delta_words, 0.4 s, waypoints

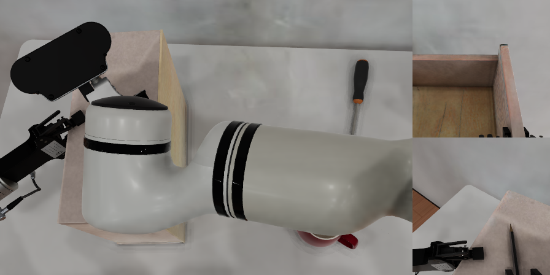R -174 527 237, -30 83 46, 84 0 54, 27. L -249 566 239, 81 -2 58, -1 -100 -1, 16. Camera 861, -9 94 34, 100 9 0

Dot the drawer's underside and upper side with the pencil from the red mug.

R left 1 down 22 tipaway 0 open 1 L right 4 down 2 near 5 cw 1 close 16
